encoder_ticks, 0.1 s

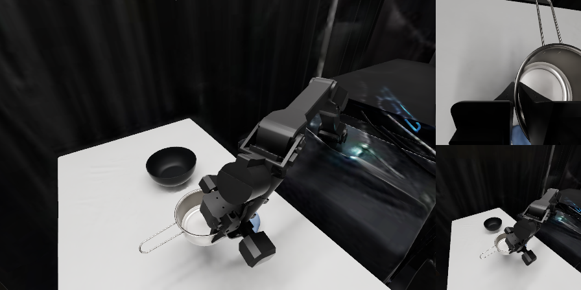R joints 18 138 128 -52 17 12, 566 126 125, 52 -15 -84, -2 -99 16, 3. Camera 680 342 523, -42 -71 -57, -85 52 -2
2249,3616,3507,1456,2245,2185,3

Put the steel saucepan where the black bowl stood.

2307,3663,3502,1497,2262,2220,0
